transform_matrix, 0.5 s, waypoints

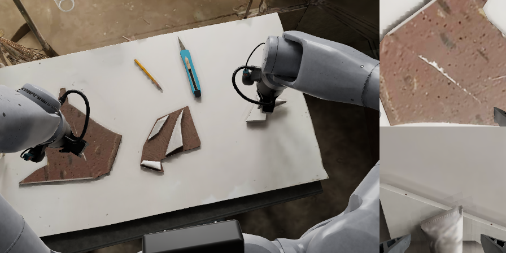R 372 -244 57, -3 3 -100, 95 -31 -3, 48. L 324 252 142, 0 0 -100, 64 77 0, 77. Camera 95 -1 1118, 21 -3 -98, -16 -99 0
right matrix: 0.313 0.949 -0.028 0.372 0.949 -0.313 0.026 -0.244 0.016 -0.034 -0.999 0.057; gripper: 0.048
left matrix: -0.772 0.636 0.001 0.324 0.636 0.772 0.000 0.252 0.000 0.001 -1.000 0.142; gripper: 0.077

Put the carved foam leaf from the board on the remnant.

right matrix: 0.315 0.948 -0.034 0.370 0.949 -0.315 0.023 -0.241 0.011 -0.040 -0.999 0.031; gripper: 0.027
left matrix: -0.772 0.635 0.001 0.325 0.635 0.772 0.000 0.252 -0.001 0.001 -1.000 0.142; gripper: 0.078
